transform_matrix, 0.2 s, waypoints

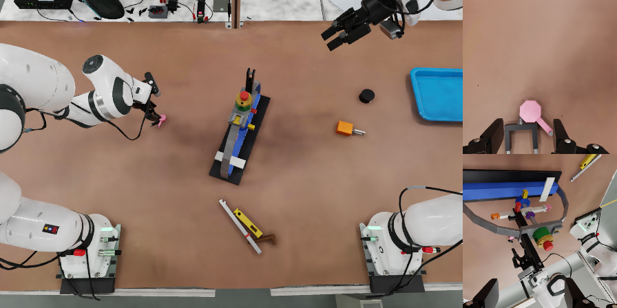R 491 -242 429, -25 77 -58, -90 3 43, 69. L 467 334 77, 11 -24 -96, -90 -43 1, 54. Camera -88 36 1046, 36 0 -93, -1 -100 0
right matrix: -0.349 -0.902 -0.253 0.491 -0.633 0.028 0.774 -0.242 -0.691 0.430 -0.581 0.429; gripper: 0.069
left matrix: 0.418 -0.902 0.111 0.467 -0.868 -0.432 -0.245 0.334 0.269 0.006 -0.963 0.077; gripper: 0.054

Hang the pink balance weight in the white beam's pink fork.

right matrix: -0.330 -0.907 -0.261 0.485 -0.650 0.018 0.760 -0.252 -0.685 0.421 -0.595 0.428; gripper: 0.070
left matrix: 0.413 -0.904 0.113 0.470 -0.873 -0.428 -0.233 0.331 0.259 -0.002 -0.966 0.071
